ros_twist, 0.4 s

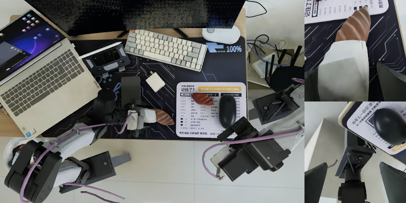R -68 -196 869, 5 -3 -100, 94 33 4, 86. L 114 100 771, -29 -86 -41, -91 38 -15, 80. Camera -4 7 1724, 17 6 -98, -32 -94 -12

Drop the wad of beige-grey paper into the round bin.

right_twist: {linear: {x: 0.001, y: 0.000, z: 0.001}, angular: {x: 0.00, y: 0.00, z: 0.01}}
right_gripper: {position: 0.087}
left_twist: {linear: {x: 0.001, y: -0.001, z: 0.001}, angular: {x: 0.00, y: 0.01, z: -0.01}}
left_gripper: {position: 0.075}
